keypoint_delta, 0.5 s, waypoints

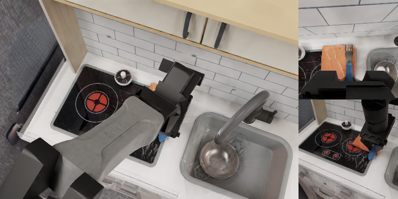R 39 735 245, 20 91 37, 91 -2 -42, 18. Camera 824, 0 92 40, 100 0 0

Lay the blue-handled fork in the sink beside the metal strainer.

R498467496520493503487494519
